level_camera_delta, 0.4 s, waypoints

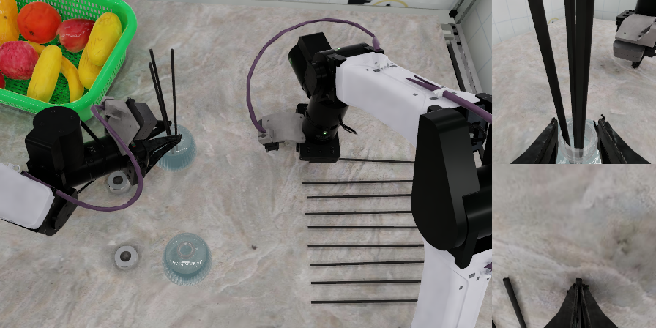R 177 695 376, 3 100 0, 0 0 100, 3. L -69 633 372, 82 21 53, 54 -1 -84, 29. Camera 708, 8 89 45, 100 -9 0

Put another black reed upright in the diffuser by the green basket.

R488446488499500507497 L500500500499501500490
